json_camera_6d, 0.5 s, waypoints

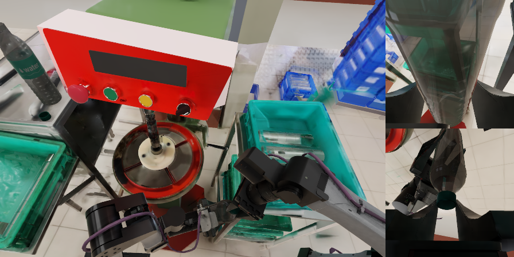R 121 237 555, -27 49 83, 80 60 -9, 29. L 96 311 702, 95 -14 27, 24 88 -41, 65. Camera 805, 3 -64 -77
{"right": {"position": [0.121, 0.237, 0.555], "rotation": [0.537, -0.637, 0.553, 0.798, 0.596, -0.087], "gripper": 0.029}, "left": {"position": [0.096, 0.311, 0.702], "rotation": [0.179, -0.458, -0.871, 0.241, 0.879, -0.413], "gripper": 0.065}}

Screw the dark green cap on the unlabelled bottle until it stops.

{"right": {"position": [0.122, 0.225, 0.552], "rotation": [0.593, -0.590, 0.548, 0.752, 0.648, -0.117], "gripper": 0.000}, "left": {"position": [0.092, 0.309, 0.708], "rotation": [0.197, -0.461, -0.865, 0.279, 0.872, -0.401], "gripper": 0.025}}
